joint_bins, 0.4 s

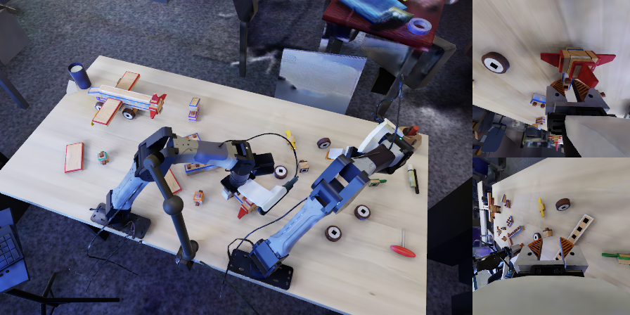R joints -37 135 119 -87 -46 -48, 409 -389 103, 31 66 -69, 22 -75 -63, 51. L joints -59 126 99 -66 -8 60, 231 -84 23, 10 12 -99, -87 49 -2, 31. Camera -246 -248 1037, 51 17 -85, 32 -95 0

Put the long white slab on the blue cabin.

128 129 129 126 128 127 136 128 128 129 127 128 128 0
